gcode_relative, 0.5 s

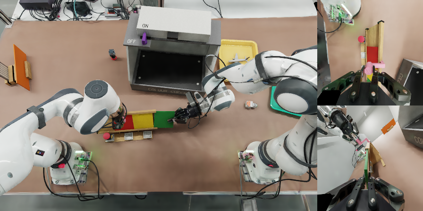R 176 -38 90, -31 91 -28, 79 8 -61, 7. L 150 204 207, 0 -1 -100, 100 8 -1, 26. Camera -88 16 1042, 35 1 -94, 0 -100 -1

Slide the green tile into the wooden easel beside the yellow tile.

T1 G91 G1 X5.5 Y9.8 Z7.0 A-4.8 B-0.2 C3.8 S0.0
T2 G91 G1 X0.0 Y0.0 Z0.0 A0.0 B0.0 C0.0 S0.4
